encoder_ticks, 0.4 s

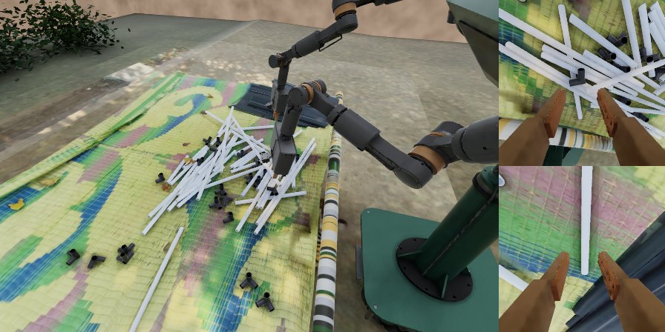R joints 30 101 30 38 -101 -54 126, 565 -436 63, 9 4 -100, 42 -91 0, 27. L joints -147 -135 116 -73 35 95 -51, 466 50 130, 16 -6 -99, 33 -94 11, 30. Camera 366 661 668, 22 -73 -64, -96 -29 0
2385,3199,2387,2482,893,1435,3477,27,374,515,3372,1215,2447,3134,1462,30

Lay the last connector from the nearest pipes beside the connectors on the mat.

2385,3199,2387,2482,893,1435,3477,26,322,533,3353,1433,2470,3021,1339,30
